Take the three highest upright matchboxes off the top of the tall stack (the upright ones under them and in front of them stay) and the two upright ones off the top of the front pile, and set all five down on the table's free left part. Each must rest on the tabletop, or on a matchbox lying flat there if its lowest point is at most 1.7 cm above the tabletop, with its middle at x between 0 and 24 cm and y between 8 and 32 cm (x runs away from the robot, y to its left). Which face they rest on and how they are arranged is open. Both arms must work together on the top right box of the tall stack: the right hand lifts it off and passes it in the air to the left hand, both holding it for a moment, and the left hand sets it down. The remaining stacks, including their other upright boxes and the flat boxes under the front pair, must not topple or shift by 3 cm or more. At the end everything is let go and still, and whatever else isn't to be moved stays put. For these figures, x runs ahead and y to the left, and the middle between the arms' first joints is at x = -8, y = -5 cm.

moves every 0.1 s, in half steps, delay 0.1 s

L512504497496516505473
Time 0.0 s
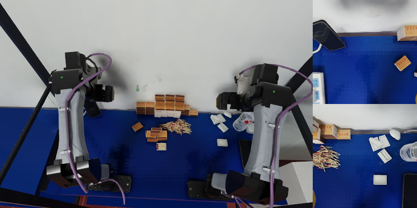C556 R581644345503588548600500495093 L444646357503588547600499496093

L522508493492532510473
L542514487489546512485
L555520482485552514500
L570524472484556515500
L575528466484556515500
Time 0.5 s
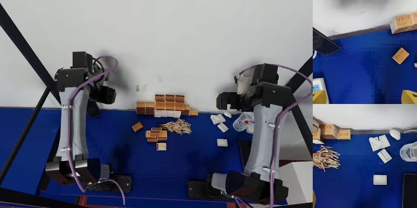C556 R581644345503588548600500495093 L450648357507590543597504476067

L574536464480554517500
L572540464481554519500
L569540463481552519500
L567544464480552520500
L566546465481550522500
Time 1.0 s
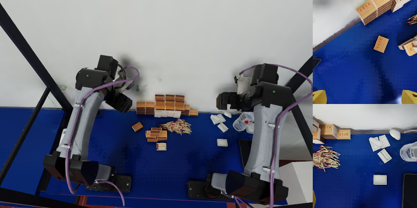C556 R581644345503588548600500495093 L468653352514594533581508442066

L564546466481550522500
L561546466481550522500
L560546468482550521500
L559550467482552521500
L558552468484552522500
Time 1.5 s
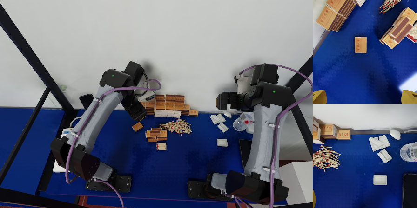C556 R581644345503588548600500495093 L484661347513597520557509418066

L557552470484552522500
L558554475485552521500
L534538483489538516500
L527536487490536514500
L524534489491534513500
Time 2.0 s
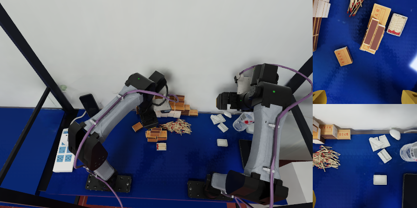C556 R581644345503588548600500495093 L497670343508599508529505404066

L530538488491534513500
L522530490493526512500
L515526493495524510500
L508524495495522510500
L509526492494520509500
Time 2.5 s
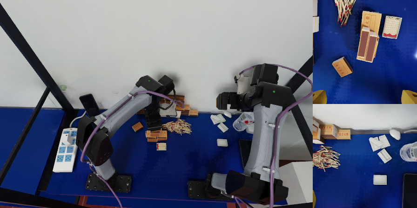C556 R581644345503588548600500495093 L502675342505600504514503401066

L507526493494520509500
L506524491494518509500
L505522492494516509500
L505524490494516509500
L503522491494516509500
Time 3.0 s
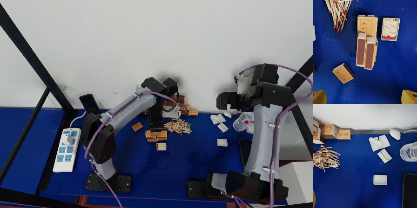C556 R581644345503588548600500495093 L505678342503600502505502400066

L499518491494514509500
L496514491494510509500
L492510491495508508500
L492508491495506508500
L492508491495506508500
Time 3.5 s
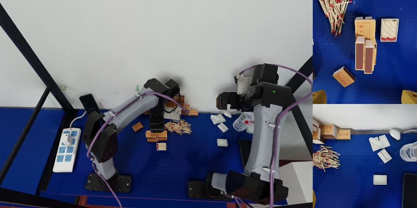C556 R581644345503588548600500495093 L506680342502600502501501400066

L492508491495504508500
L492506491495504508500
L492506491496502505500
L492504491496502505500
L492502491
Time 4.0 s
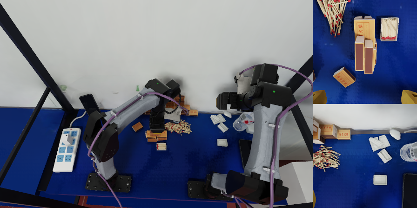C556 R581644345503588548600500495093 L506681341501600501499501400066

L494500494
L495498496
hold
hold
hold
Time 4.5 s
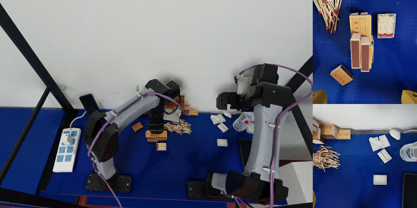C556 R581644345503588548600500495093 L505681340499600500498500400066

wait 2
L499520506
L497542509502502499500
L494568513
L501572521504504495500
L506564527509502492500
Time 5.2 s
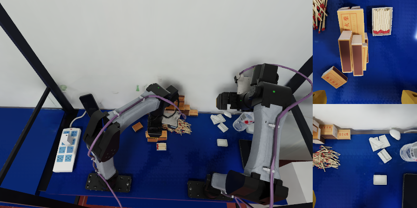C556 R581644345503588548600500495093 L503688338495600496496495400066

L512540530510502489500
L513536527510500489500
L515532526509500492500
L510536522507498493500
L509532521507498493500
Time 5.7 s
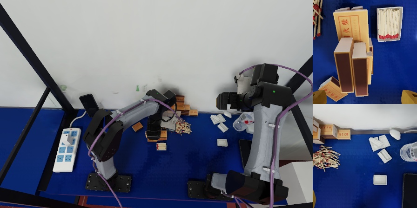C556 R581644345503588548600500495093 L503697340496600497495497400066

L509526518507498493500
L509522518506498494500
L509522518506498494500
L506524517506498494500
L505524516504498495500
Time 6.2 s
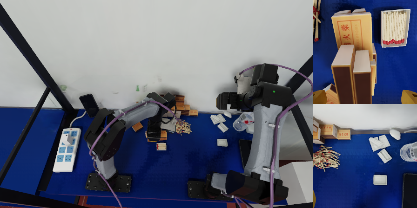C556 R581644345503588548600500495093 L503701340497600498494497400066

L505516516504498495500
L506510517506498494500
L505506516507498496495
L504504514505498497495
L504504514504498495494
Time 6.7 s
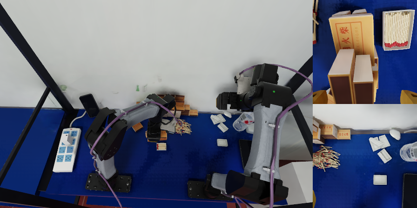C556 R581644345503588548600500495093 L503703340497600498494498400063

L506504513504498495494
L505504511504498495494
L503502508503498498494
L500502504502498499494
L499500503500500500494
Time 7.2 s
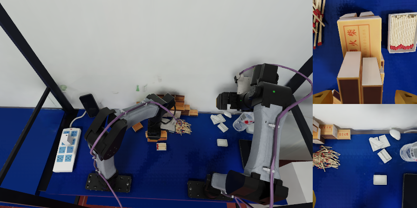C556 R581644345503588548600500495093 L504704342499600500495500400053

L500500500500500500494
L499500498500500500494
L499500498500500500494
L499500498500500500494
L499498498500500500494
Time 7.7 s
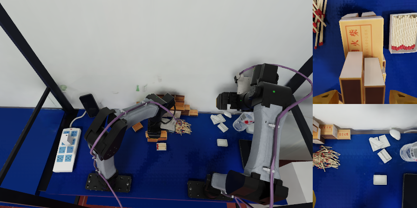C556 R581644345503588548600500495093 L504704342499600500495500400042

L500498500500500500494
L500498500500500500494
L500498500500500500494
L500498500500500500494
L500498500500500500494
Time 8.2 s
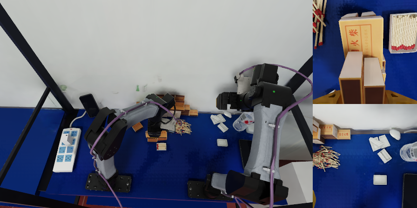C556 R581644345503588548600500495093 L504704342499600500495500400032

L500498500500500500494
L500498500500500500494
L500498500500500500495
L500498500500500500495
L500498500500500500507
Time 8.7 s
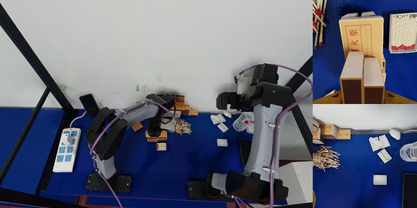C556 R581644345503588548600500495093 L504704342499600500495500400028

hold
hold
hold
R488506508500500514473 L499480498
R476510515498498530473 L496460498
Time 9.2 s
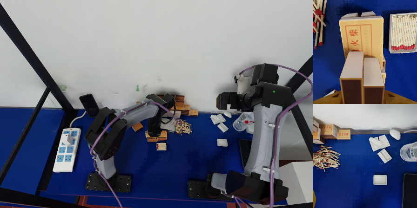C556 R581644345503588548600500495087 L504704342499600500495500400028

R455520526498498544485 L484438494500482500500
R440526536499498553500 L474420488502466499500
R424528541501498557500 L448428479502452499500
R415528550501498557500 L429438467502446499500
R429520545503498546500 L437460469500456500500
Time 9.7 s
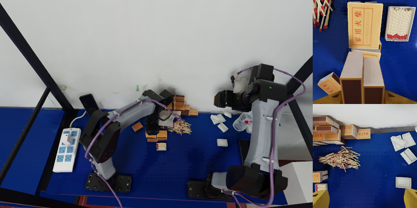C556 R574650350483587546597522495067 L500695341500600500508500400028

R428518551503498546500 L428482458497456502500
R426518552504500547500 L424496456495454503500
R435514547504500540500 L435498461497458502500
R429516548504498543500 L433494462498456501500
R425514553504500547500 L431496463500454500500
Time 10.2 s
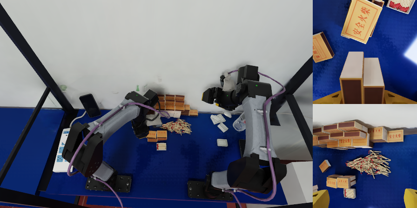C556 R562656357463581545590544495067 L486692336499600500533500406028

R435512547504498543500 L438500466498460501500
R430516550502498544500 L437506465498458501500
R425514553504498547500 L434514464500456500500
R432510546505498542500 L442516466498460501500
R452500533505498530500 L451530472502458499500
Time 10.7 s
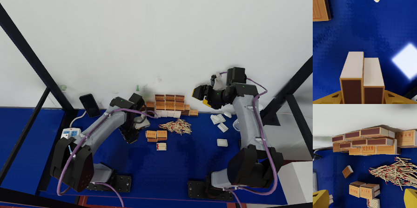C556 R550661364446572544578562494067 L473693330499600499556500417028

R475486523506498520500 L457548478502454499500
R484484512506498513500 L465546482502462499500
R485488507502496511500 L482550497505460497500
R487492506501496509500 L498550511511462495500
R486492504503496508500 L498558511509460496500
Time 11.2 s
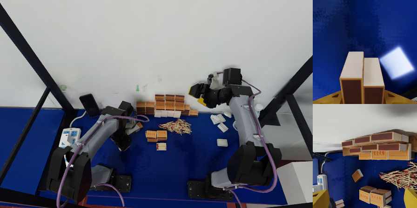C556 R547662367441567546573568494067 L464702325498600495574498432028

R489492505503496508500 L501538513511470498500
R492492503503498505500 L505532518512480497500
R496496500 L506530517509486496500
L505534511506490498500
L505532511505492497500
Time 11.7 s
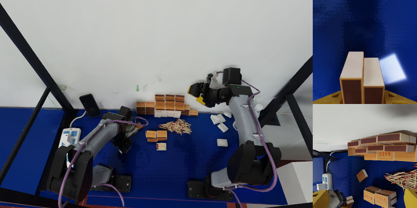C556 R546661368438564546571571496067 L464710325498600497581500442028

L505528511505494497500
L504526509505494497500
L504524509505494497500
L503524508504496500500
L503520508504496500500
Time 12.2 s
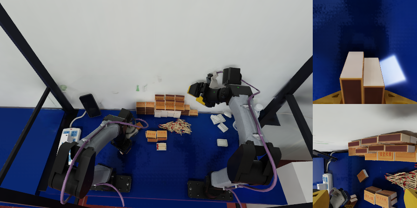C556 R546660368438564546570571496067 L464714325499600498582500443028

L503514508
L504510507503496498500
L503508505
L502508503
L503506501502496499524
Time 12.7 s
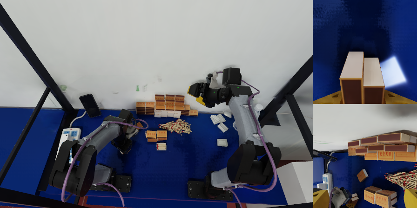C556 R546661368438564546570571496067 L464716326499600499582500443028

L503506501502496499524
L503506501502496499515
L501504502
hold
hold
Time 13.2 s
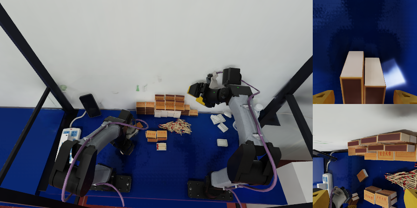C556 R546661368438564546570571496067 L464717326499600499583500444051

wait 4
L500486500
L500474500
L502452503513496494500
L505430508528492489500
L511406517541488483516
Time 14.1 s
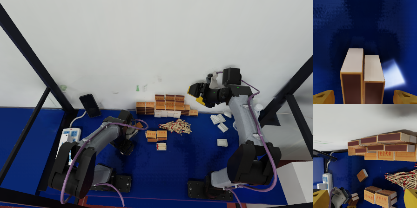C556 R546661368438564546570571496067 L464715326500600502583501445051

L515400516545486481516
L522400519542486480509
L529400527542486480500
L539404535545486481500
L544406543546484480500
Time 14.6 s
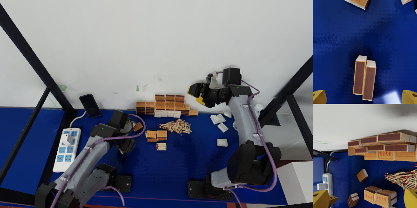C556 R546661368438564546570571496067 L467698329511595531588506452067

L551412553551482479500
L558410568557480478500
L567412578562478474500
L571412585565476472500
L573418588566474470500
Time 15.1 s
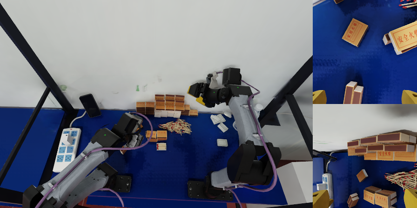C556 R546661368438564546571571496067 L478689334517583553590509457067

L573428588566474470500
L573440588563472469500
L575442587563474469500
L576434589567474464500
L576432592569476463500
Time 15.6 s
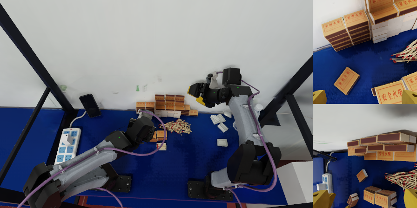C556 R546661368438564546571571496067 L492686346518563576594512468067

L570428595571476459500
L567426597571478459500
L553426594569480460500
L541424586566484462500
L526422574561486466500
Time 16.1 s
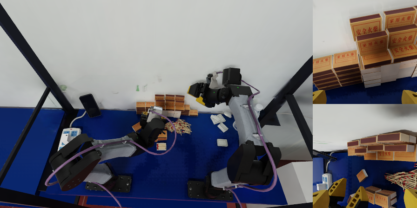C556 R546661368438564546571571496067 L504688361516536592598508480067

L512422552550490470500
L504426543537492476500
L500436538529494482500
L500454538520496487500
L506462534516498492500
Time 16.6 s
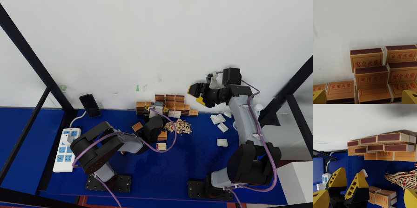C556 R546661368438564546571571496067 L506684369514518597599501486067

L513460532515500493500
L518454531515502490500
L521456532515504490500
L518458531513504491500
L517460527513504491500
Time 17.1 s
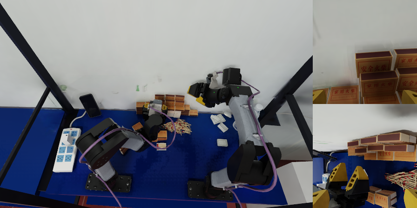C556 R546661368438564546571571496067 L505685373512517598599501488067

L518456521513504491500
L518458517515504493500
L517456515515504493500
L517458515515502493500
L517458515513502491500
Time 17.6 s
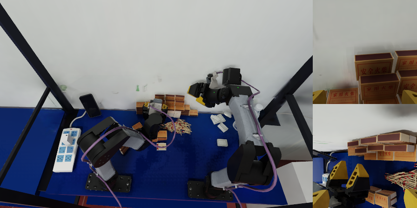C556 R546661368438564546571571496067 L505685374512516598599501487067

L513462513512502492500
L507476507507502496500
L502490503
hold
hold
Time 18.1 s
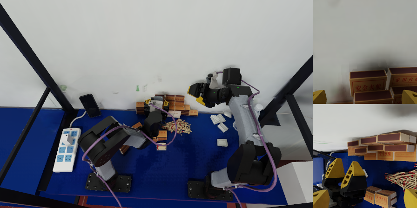C556 R546661368438564546571571496067 L507680376514511598599498486067

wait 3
L501498513
L505496526
L507498533
L508510528
L507518522494502506500
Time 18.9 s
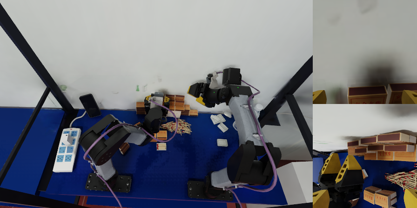C556 R546661368438564546571571496067 L508677380513508599599496487067

L506520517494502506500
L505518516494502506500
L505518516494502506500
L505518516493502507500
L506520513493500507500
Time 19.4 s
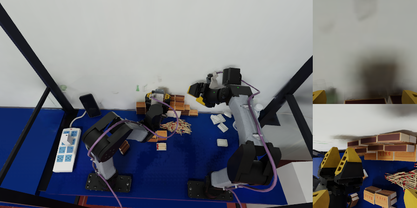C556 R546661368438564546571571496067 L508676384514507599599495487067

L504524507493500507500
L501526502493500507500
L499526498493500507500
L499524498493500507500
L499524498493500507500
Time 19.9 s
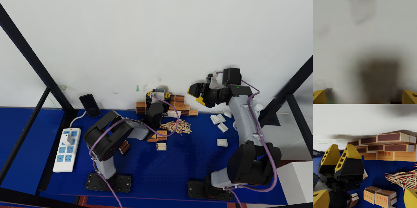C556 R546661368438564546571571496067 L509676386514508599599495487067

L499522498493500507500
L499518498494500506500
L499510498
L500506500
hold
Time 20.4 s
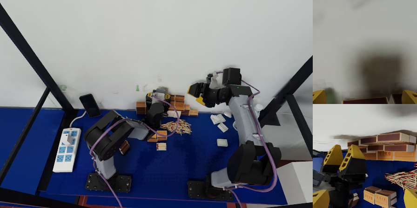C556 R546661368438564546571571496067 L509679386513511598599498487067

hold
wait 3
L500506500
L500512500498500501500
L500516500
L498514501498500501500
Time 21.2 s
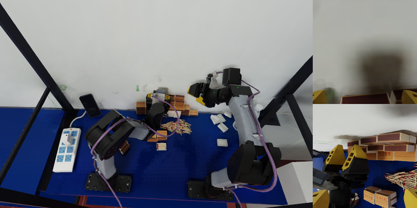C556 R546661368438564546571571496067 L509681386513513598599499487067

L498516501497500502500
L498516501
L498512501
L498508501
hold
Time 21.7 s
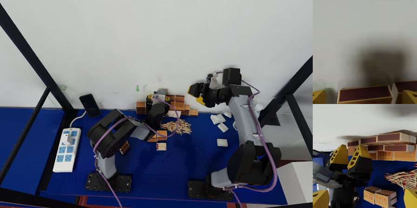C556 R546661368438564546571571496067 L509684386513515598599501487067

hold
hold
L497498499502500499495
L499498498502500499495
L499498498502500499494
L499498498502500499494
